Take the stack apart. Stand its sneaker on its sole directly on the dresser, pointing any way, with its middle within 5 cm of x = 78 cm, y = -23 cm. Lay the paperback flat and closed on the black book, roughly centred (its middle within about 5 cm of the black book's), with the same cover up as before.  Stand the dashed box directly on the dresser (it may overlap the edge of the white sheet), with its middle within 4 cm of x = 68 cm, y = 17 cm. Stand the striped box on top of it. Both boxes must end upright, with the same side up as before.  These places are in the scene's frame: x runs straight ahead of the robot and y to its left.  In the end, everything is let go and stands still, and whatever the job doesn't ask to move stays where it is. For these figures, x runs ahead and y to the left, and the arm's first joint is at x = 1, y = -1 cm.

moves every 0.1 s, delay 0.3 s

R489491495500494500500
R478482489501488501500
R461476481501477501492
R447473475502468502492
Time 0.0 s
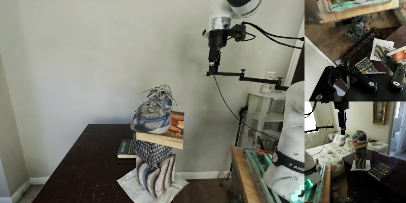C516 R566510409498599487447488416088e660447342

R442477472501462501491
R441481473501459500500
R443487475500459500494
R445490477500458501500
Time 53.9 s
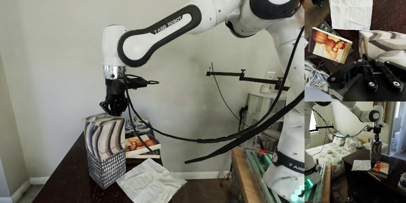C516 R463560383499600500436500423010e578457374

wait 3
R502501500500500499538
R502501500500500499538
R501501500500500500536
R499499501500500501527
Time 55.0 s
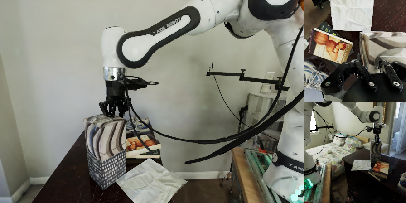C516 R464561383501600500436501423042e577458374

hold
hold
hold
hold
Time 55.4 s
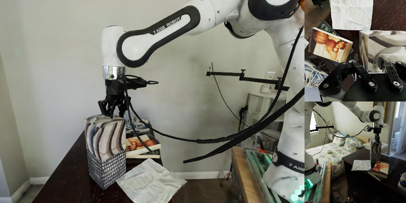C516 R463561384500600500436500423047e577458374

hold
R501486499
R501473499
R503456499500500500507
R505444497499500499507
R520436492498500499520
R534432488497499499515
R551444484497499499525
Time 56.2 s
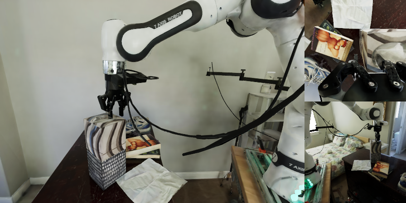C516 R463554385500600502435501424052e579456373

R564457483497498500516
R564477485498498499519
R559490487498499499512
R542499491
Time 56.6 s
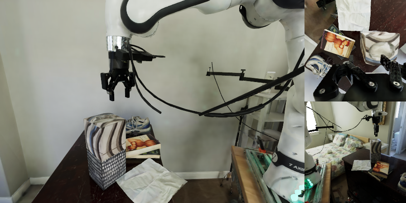C516 R469535383499600501435501424073e588450368

R527504493
R514506496
R507506497497498501500
R504505497497498501500
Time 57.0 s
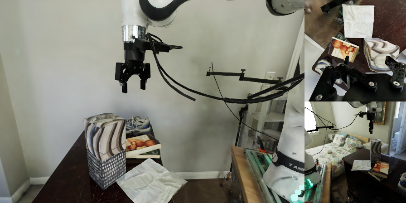C516 R483529380501600502435502424088e600443362

R502504497497498502500
R502502498
R501501498
R501500498
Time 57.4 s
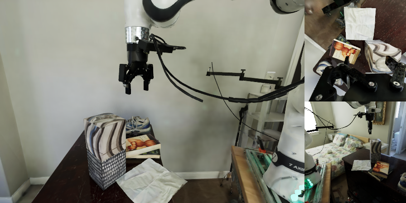C516 R485530380501600501435502424088e602443361

R500499498
hold
hold
hold
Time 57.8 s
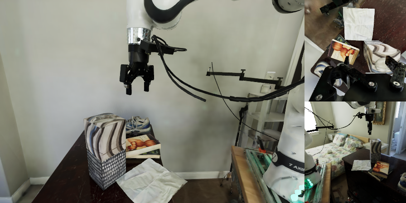C516 R486531380500600500436500423088e603442360

hold
hold
hold
hold
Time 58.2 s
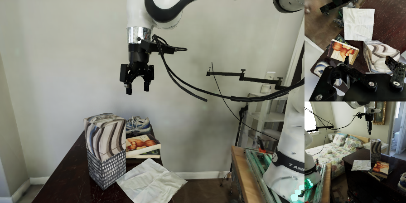C516 R486530379500600500436500423088e603442360

hold
hold
hold
hold
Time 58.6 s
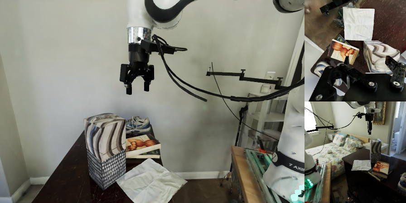C516 R486530379500600500436500423088e603442360

hold
hold
hold
hold
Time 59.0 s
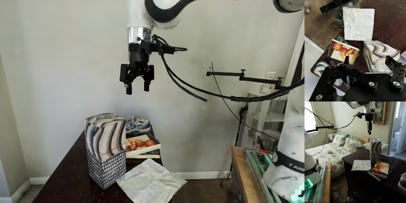C516 R486530379500600500436500423088e603442360

hold
hold
hold
hold
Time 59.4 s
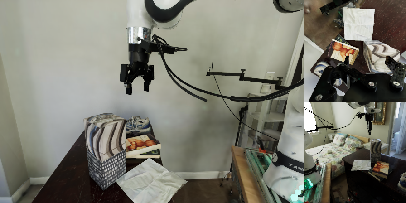C516 R486530379500600500436500423088e603442360

done
